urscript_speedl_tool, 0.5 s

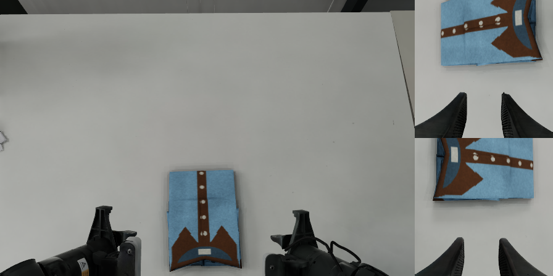R 132 701 29, -35 88 31, 0 -33 94, 29. L -145 693 35, 40 86 31, -3 35 -94, 30. Camera 891, 0 94 33, 100 0 0

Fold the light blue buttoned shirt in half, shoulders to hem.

speedl(in_tool([0.000, 0.001, 0.000, -0.01, 0.00, 0.00]), a=5) # right
rq_move(179) # right
speedl(in_tool([0.000, 0.001, 0.000, 0.00, 0.00, 0.00]), a=5) # left
rq_move(177) # left
